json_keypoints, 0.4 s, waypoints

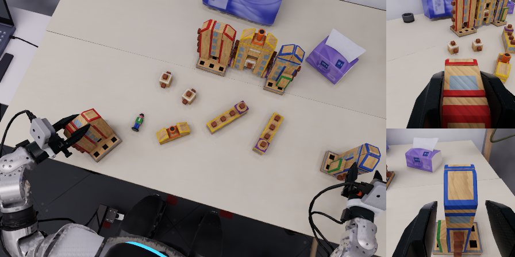R 408 -347 153, 96 3 -28, 3 -100 -1, 49. L 222 320 168, 91 -35 -24, -36 -93 -1, 31. Camera 137 -22 857, 26 12 -96, 43 -90 0
{"right": {"points": [292.9, -350.9, 186.3, 407.1, -313.0, 153.3, 409.2, -381.5, 152.9]}, "left": {"points": [113.5, 361.6, 197.3, 213.0, 296.1, 167.7, 231.5, 344.0, 168.4]}}

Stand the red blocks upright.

{"right": {"points": [293.0, -350.8, 186.2, 407.1, -312.2, 153.2, 409.3, -381.8, 152.8]}, "left": {"points": [113.2, 363.1, 214.7, 218.6, 313.3, 184.5, 225.6, 332.0, 184.7]}}
